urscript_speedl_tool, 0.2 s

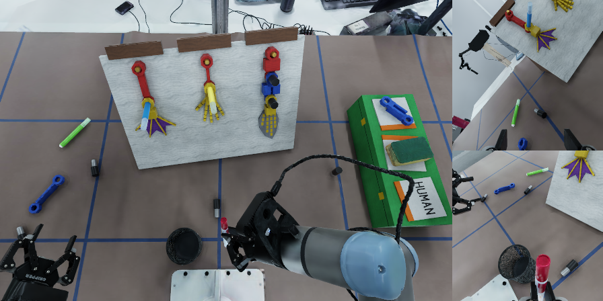R 17 584 16, -59 80 14, 55 27 79, 14. L -391 626 20, -2 40 92, 65 70 -29, 73. Camera 797, 1 94 35, 100 -2 0

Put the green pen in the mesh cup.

speedl(in_tool([0.051, -0.133, 0.135, -0.29, 0.66, 0.03]), a=5) # right
rq_move(254) # right
speedl(in_tool([-0.066, -0.170, 0.142, 0.49, -1.05, 0.20]), a=5) # left
rq_move(62) # left
